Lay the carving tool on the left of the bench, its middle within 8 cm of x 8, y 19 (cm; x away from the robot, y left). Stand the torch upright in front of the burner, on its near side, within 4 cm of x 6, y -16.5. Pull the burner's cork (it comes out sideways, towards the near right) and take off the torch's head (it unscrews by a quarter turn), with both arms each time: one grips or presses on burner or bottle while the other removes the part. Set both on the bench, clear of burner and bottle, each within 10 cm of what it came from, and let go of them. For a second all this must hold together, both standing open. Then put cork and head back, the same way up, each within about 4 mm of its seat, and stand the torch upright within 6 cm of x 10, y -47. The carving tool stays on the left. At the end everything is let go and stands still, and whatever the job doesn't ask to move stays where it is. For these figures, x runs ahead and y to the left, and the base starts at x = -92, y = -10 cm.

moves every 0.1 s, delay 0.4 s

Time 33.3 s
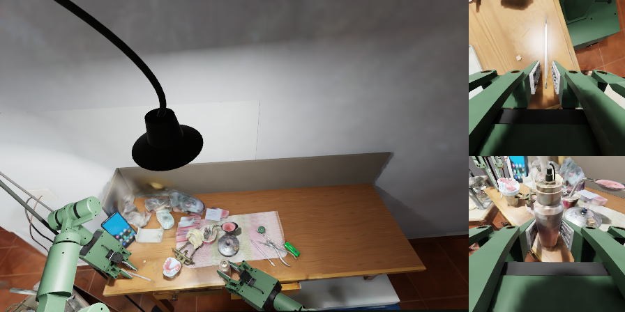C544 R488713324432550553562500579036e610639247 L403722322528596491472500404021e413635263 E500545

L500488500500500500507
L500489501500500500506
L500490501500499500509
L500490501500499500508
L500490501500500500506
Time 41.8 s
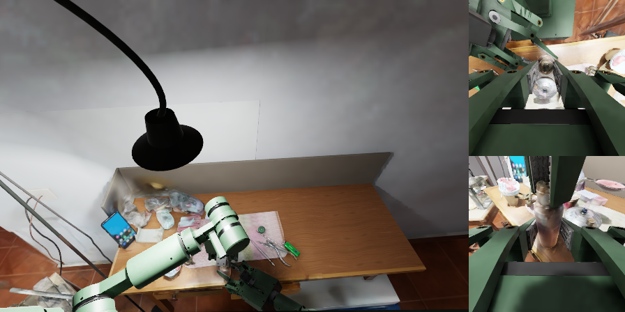C544 R488713324432550553562500579036e610639247 L490699322500600500400500504025e433625275 E500545

L500500499499462500500
L500500499500458500500
L500500499500456500500
L501500499500457500500e504499497
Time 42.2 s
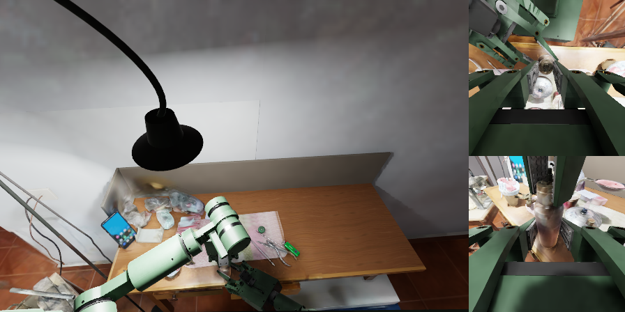C544 R488713324432550553562500579036e610639247 L490699323500600500403500475025e435625273 E500545

L501500499500459500500e500499501
L500499500500471500500
L500499500500480500500
L500498500500482500500
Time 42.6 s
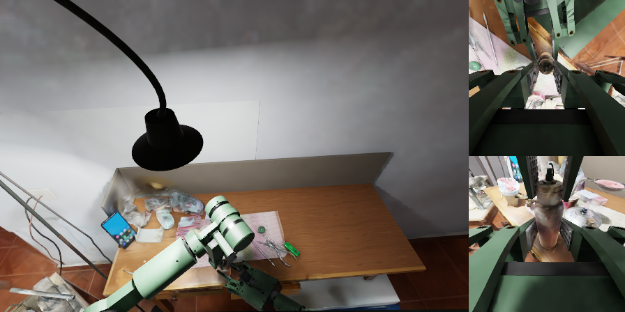C544 R488713324432550553562500579036e610639247 L490699323500600500440500420025e440625268 E500545

L501497500500482500500e496500506
L501496500500483500500e493500509
L499495501500485500500
L500493500500491500500
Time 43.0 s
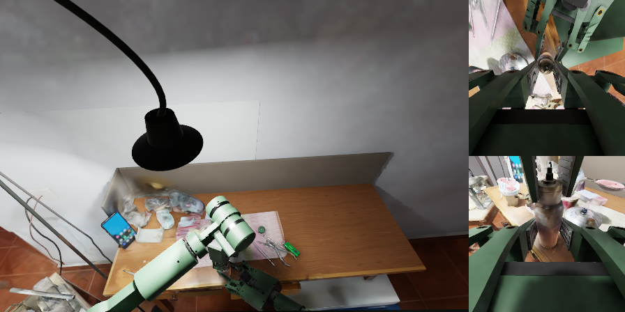C544 R488713324432550553562500579036e610639247 L490699323500600500474500404025e440624268 E500545

L501492500500496500500
L501495500e493500508
Le492501508
L498499502
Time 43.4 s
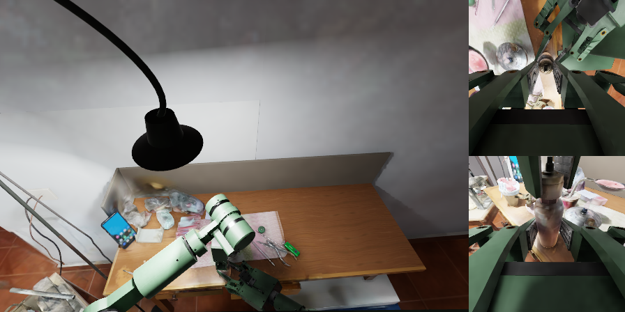C544 R488713324432550553562500579036e610639247 L490697323500600500494500400025e440624269 E500545

hold
hold
hold
R500500500500500500523 L494500500500499500500
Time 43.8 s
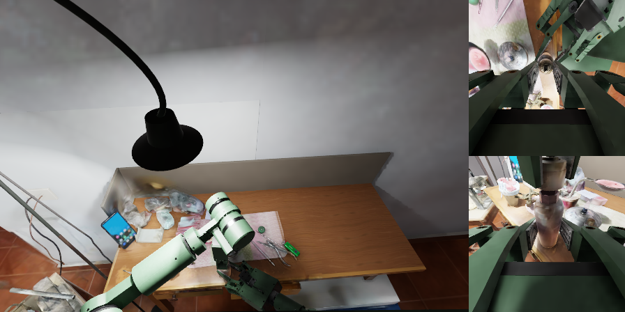C544 R488713324432550553562500579036e610639247 L490696322500600500496500400025e438624270 E500545

R500500500500500500523 L488500499500498500500
R500500500500500500519 L486500499500497500500
R500500500500500500505 L492500499e487505504
L492501499500498500500e486505505
L486501500500498500500
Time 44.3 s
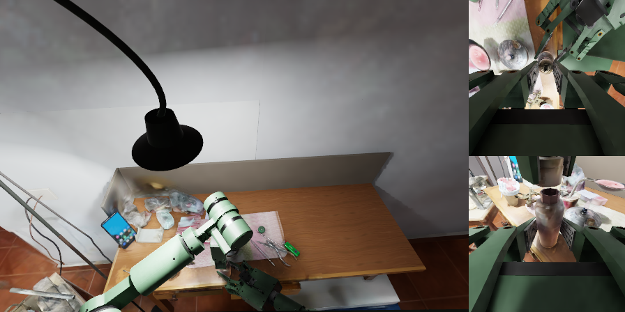C544 R488713324432550553562500579053e610639247 L487695322500600500498500400025e437625270 E500545

L486501499500497500500
L489501499
R504497497 L491505499500498500500
R507494494 L490509499
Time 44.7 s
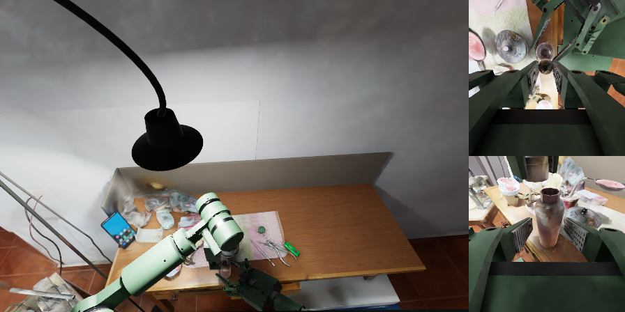C544 R488713324432550553562500579057e610639247 L483696322500600500501500400025e433627270 E500545

R508494493 L490510499
R506496495 L492507499
R506495495 L495509499
R508493494 L496512499
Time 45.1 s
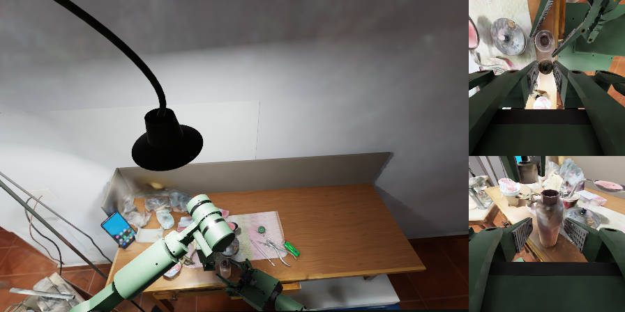C544 R489712323432550553561499579057e611639245 L478698322500600500504500400025e429630269 E500545

R509494493 L496513499
R507495494 L497511499
R507495494 L497511499
R507494494 L496513500
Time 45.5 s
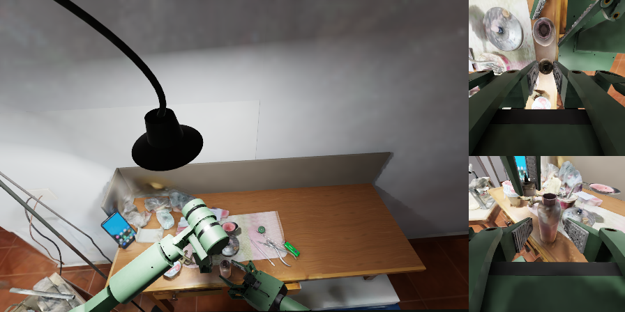C544 R492709320432550553562500579057e615639243 L476702321500600500504500400025e427631267 E500545

R507494494 L496514500
R506496495 L497511499
R503498498 L497511499
L497513499
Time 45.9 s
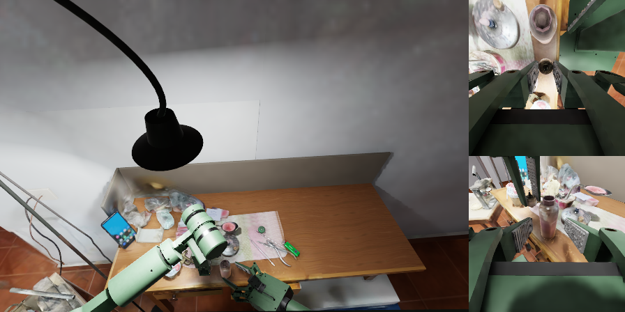C544 R495707318432550553562500579057e619638241 L475707321500600500504500400025e425632266 E500545

L497514499
L498511500
L499511500
L499513499
